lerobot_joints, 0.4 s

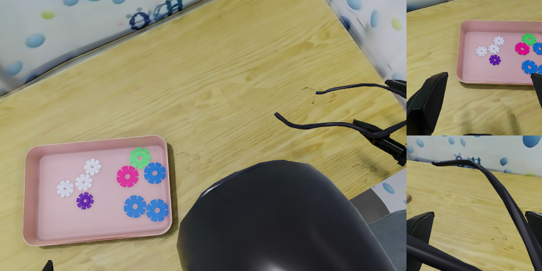R joints 20 -19 -64 -38 35 39 71, 169 -268 186, 86 42 -28, 42 -91 -8, 82. L joints 16 39 76 -50 -13 78 -84, 152 291 179, 76 -26 -60, -30 -95 2, 82. Camera 87 48 713, 25 -11 -96, -39 -92 0
{"right_j1.pos": 20.5, "right_j2.pos": -19.3, "right_j3.pos": -63.9, "right_j4.pos": -37.9, "right_j5.pos": 35.3, "right_j6.pos": 38.6, "right_j7.pos": 71.5, "right_grip.pos": 100, "left_j1.pos": 16.3, "left_j2.pos": 39.3, "left_j3.pos": 76.4, "left_j4.pos": -50.2, "left_j5.pos": -13.2, "left_j6.pos": 78.1, "left_j7.pos": -84.1, "left_grip.pos": 100}

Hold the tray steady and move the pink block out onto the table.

{"right_j1.pos": 20.5, "right_j2.pos": -19.3, "right_j3.pos": -63.9, "right_j4.pos": -37.9, "right_j5.pos": 35.3, "right_j6.pos": 38.6, "right_j7.pos": 71.5, "right_grip.pos": 100, "left_j1.pos": 14.6, "left_j2.pos": 45.7, "left_j3.pos": 67.7, "left_j4.pos": -43.5, "left_j5.pos": -18.4, "left_j6.pos": 73.9, "left_j7.pos": -79.9, "left_grip.pos": 100}
